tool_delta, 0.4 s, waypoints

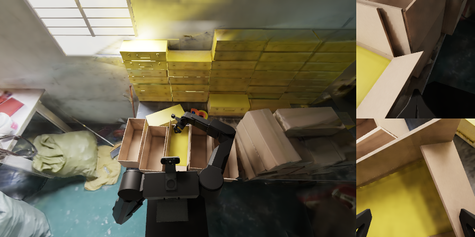R -13 1151 636, -36 93 -3, 46 20 86, 100. L -4 1197 273, 74 56 38, 39 11 -92, 0. Camera 1335, -1 84 54, 100 2 0

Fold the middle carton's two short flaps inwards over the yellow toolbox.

R485473529504501517499 L535456509518500507500
